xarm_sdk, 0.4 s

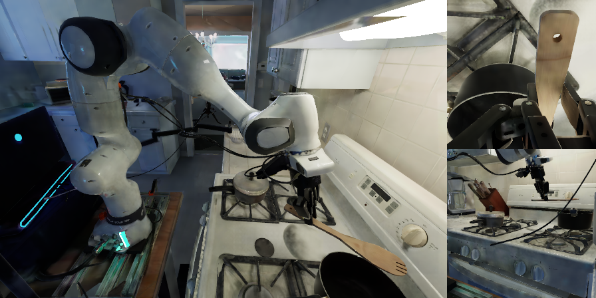R 599 -136 175, 24 -20 -95, 67 74 1, 24. Camera 348 -495 582, 1 89 -46, 100 -1 0
arm.set_servo_cartesian([598.6, -135.6, 174.8, 179.3, 17.9, 137.8])
arm.set_gripper_position(242)

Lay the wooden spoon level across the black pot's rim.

arm.set_servo_cartesian([647.8, -220.7, 134.3, 179.8, 17.7, 118.1])
arm.set_gripper_position(0)
